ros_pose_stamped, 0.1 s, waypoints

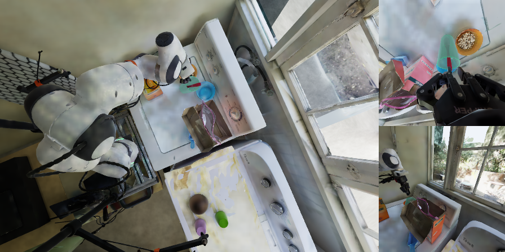R 492 228 209, 21 -18 -96, 58 81 -2, 26. Camera 358 -79 1171, 3 7 -100, 92 -40 0
pose: {position: {x: 0.4922, y: 0.2277, z: 0.2087}, orientation: {x: 0.303, y: 0.943, z: -0.053, w: 0.130}}
gripper: {position: 0.0257}

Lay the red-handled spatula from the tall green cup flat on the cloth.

pose: {position: {x: 0.5271, y: 0.2460, z: 0.1682}, orientation: {x: 0.288, y: 0.955, z: -0.035, w: 0.063}}
gripper: {position: 0.0260}
